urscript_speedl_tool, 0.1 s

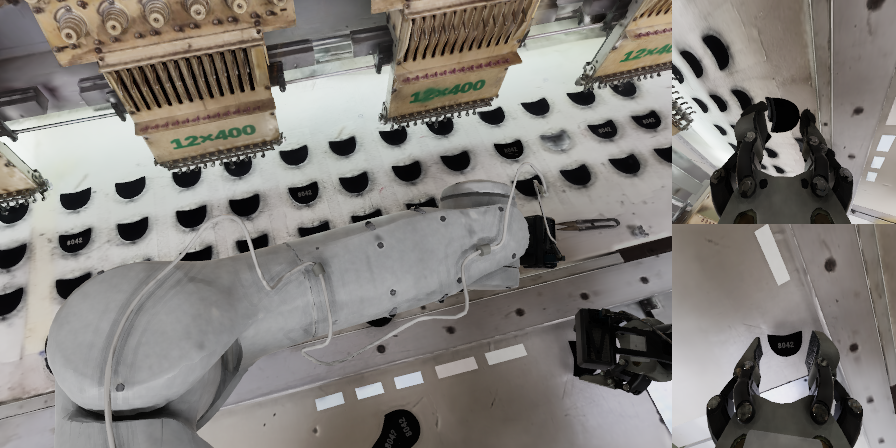R 363 677 139, -44 89 10, 19 -2 98, 62. L 176 636 276, 15 94 31, -3 32 -95, 42. Camera 697, 0 89 47, 100 0 0

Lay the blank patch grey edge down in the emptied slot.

speedl(in_tool([0.014, 0.042, -0.063, 0.18, 0.34, 0.42]), a=5) # right
rq_move(124) # right
speedl(in_tool([0.021, -0.009, -0.041, 0.08, 0.62, -0.30]), a=5) # left
rq_move(173) # left
